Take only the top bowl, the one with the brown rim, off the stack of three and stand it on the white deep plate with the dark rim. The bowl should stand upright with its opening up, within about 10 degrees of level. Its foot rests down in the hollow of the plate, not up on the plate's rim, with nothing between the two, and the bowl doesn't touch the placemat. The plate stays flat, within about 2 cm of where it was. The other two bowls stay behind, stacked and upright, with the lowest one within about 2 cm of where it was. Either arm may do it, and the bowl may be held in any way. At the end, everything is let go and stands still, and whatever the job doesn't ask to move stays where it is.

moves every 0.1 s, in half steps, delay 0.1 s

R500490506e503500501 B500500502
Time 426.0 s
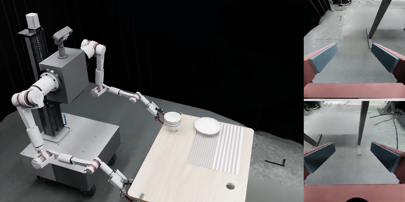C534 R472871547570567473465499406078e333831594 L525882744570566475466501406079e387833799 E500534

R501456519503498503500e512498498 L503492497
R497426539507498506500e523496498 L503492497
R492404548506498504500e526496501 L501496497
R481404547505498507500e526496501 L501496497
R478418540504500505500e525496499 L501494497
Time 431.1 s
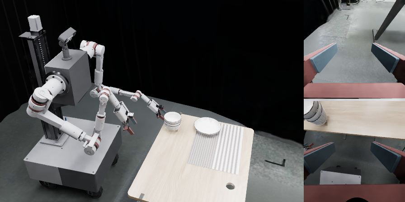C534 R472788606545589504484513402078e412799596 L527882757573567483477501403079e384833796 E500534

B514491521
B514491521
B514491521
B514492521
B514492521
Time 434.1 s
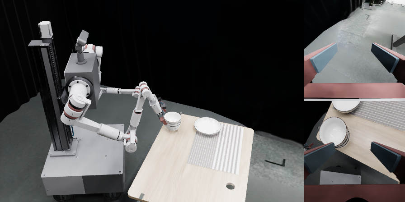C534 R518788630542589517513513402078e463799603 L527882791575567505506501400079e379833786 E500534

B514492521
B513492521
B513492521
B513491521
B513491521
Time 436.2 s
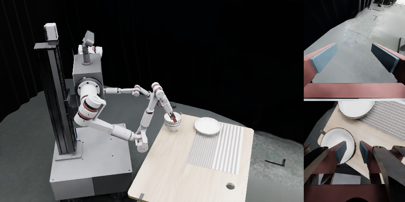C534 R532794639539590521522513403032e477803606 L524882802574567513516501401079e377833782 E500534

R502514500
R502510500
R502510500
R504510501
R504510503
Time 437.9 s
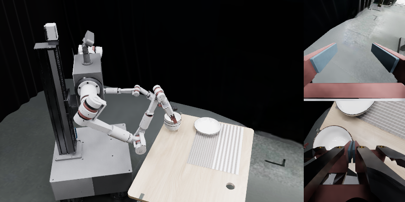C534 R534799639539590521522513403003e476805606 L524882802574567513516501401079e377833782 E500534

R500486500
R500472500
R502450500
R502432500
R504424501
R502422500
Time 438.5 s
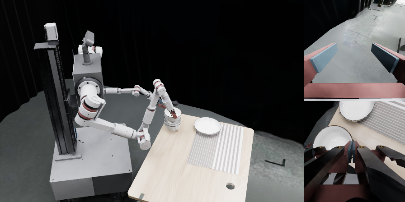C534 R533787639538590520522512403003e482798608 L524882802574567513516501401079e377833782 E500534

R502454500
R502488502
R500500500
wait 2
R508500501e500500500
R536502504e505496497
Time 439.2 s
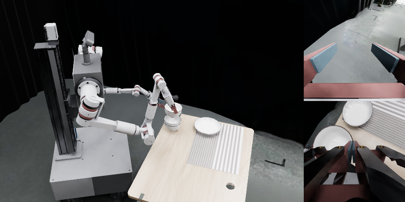C534 R534779639538590520522513403003e487790609 L524882802574567513516501401079e377833782 E500534

R570504507502504500498e509490495
R594510507e511486494
R612518506500506500498e513482492
R623526504500508500498e516478490
R622536500500506502498e518476491
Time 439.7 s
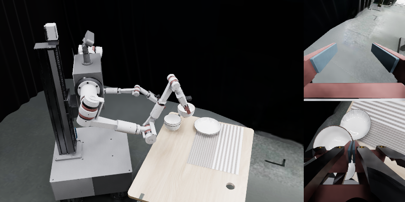C534 R562783642540589520517514402003e490786608 L524882802574567513516501401079e377833782 E500534

R614544494500506502498e515478492
R603546492500506500498e513480492
R582542491498506500498e513482492
R560534492e511484494
R535522496e507490497
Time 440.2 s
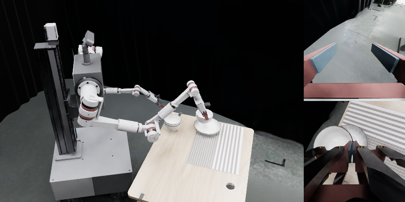C534 R587795640541590517512513402003e493782606 L524882802574567513516501401079e377833782 E500534

R511508498e504494501
hold
hold
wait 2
R504516499
R509530497
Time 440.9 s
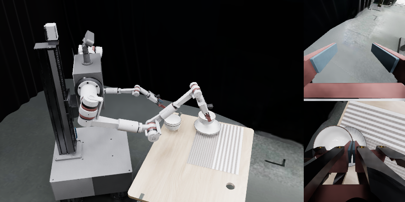C534 R589796639541589517512513402003e494781605 L524882802574567513516501401079e377833782 E500534

R505524497
R503518496
R505520497
R505520497
R502516498e494506511
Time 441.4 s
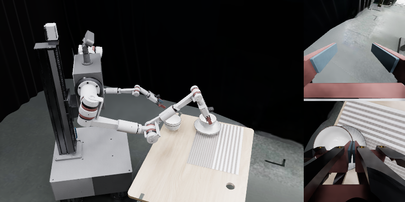C534 R591802639541590516512512402003e492784605 L524882802574567513516501401079e377833782 E500534

R500512498e493504515
R502510502
R502510500
R502510498
R502510498
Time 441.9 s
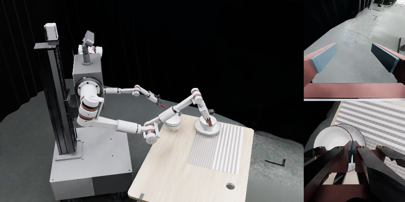C534 R591805638541590516512512402003e491785606 L524882802574567513516501401079e377833782 E500534

R500508500
hold
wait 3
R500500500500502500530
R500502500500502502530
R500500500500500500522
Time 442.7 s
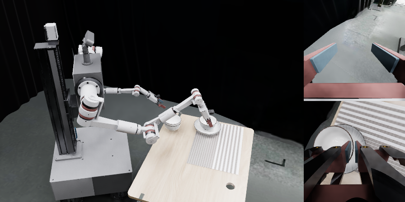C534 R592805638541589517511513402018e491785606 L524882802574567513516501401079e377833782 E500534

R500500500500500500506
hold
hold
hold
R494486497
R487472494
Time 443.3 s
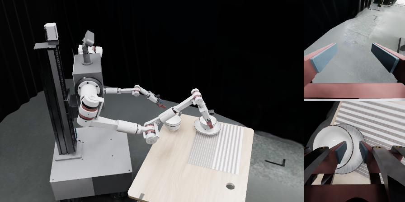C534 R591805638541590517511513402032e492784606 L524882802574567513516501401079e377833782 E500534

R485454493
R485444493
R491442494
R494444497
R496468499
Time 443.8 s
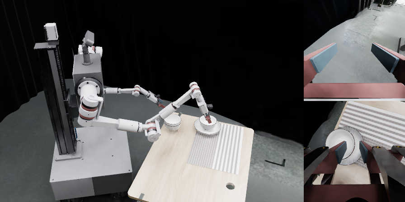C534 R587793637541590517512513402032e494781606 L524882802574567513516501401079e377833782 E500534

R500492500
hold
hold
hold
hold
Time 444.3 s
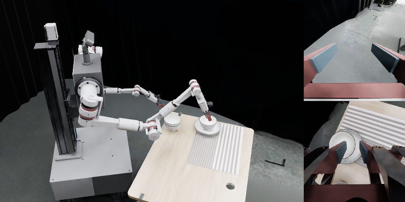C534 R587789637541589517512513402032e495778607 L524882802574567513516501401079e377833782 E500534

hold
hold
hold
hold
hold
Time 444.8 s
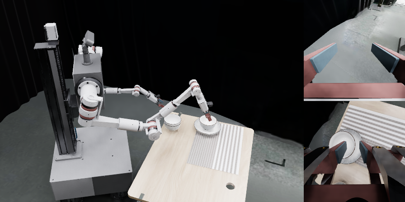C534 R587789637541590517512513402032e495778607 L524882802574567513516501401079e377833782 E500534

hold
hold
hold
hold
hold
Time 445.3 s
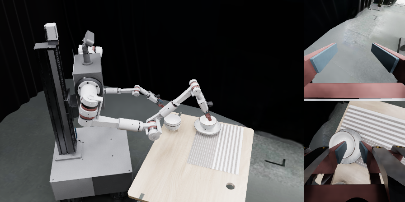C534 R587789637541590517512513402032e495778607 L524882802574567513516501401079e377833782 E500534

done
